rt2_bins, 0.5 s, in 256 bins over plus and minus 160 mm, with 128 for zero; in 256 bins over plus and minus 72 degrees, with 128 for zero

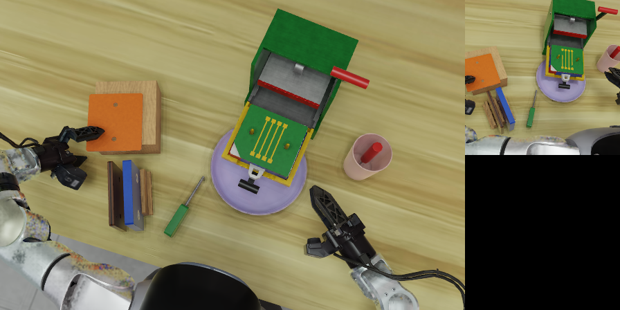R 259 -105 183, 63 78 0, 0 0 -100, 23. L 242 336 52, 58 -40 -71, 58 -41 71, 84. Camera 73 -18 978, 25 8 -97, 31 -95 0

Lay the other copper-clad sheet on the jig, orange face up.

0 128 128 128 128 128 128 181 124 130 129 128 128 128 0
